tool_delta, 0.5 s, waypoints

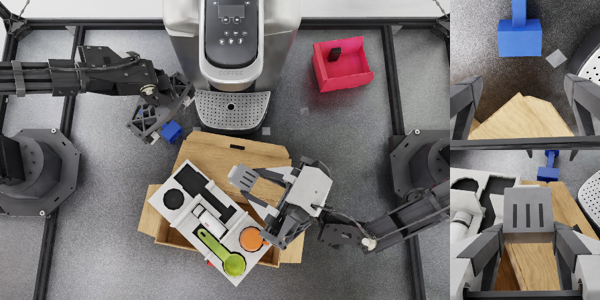R 35 614 111, -78 43 46, 51 1 86, 37. L -139 723 267, 2 100 0, 64 -1 77, 69. Camera 815, -2 96 27, 100 2 0

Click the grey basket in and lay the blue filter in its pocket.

R500500500500500500489 L508497511502501500501
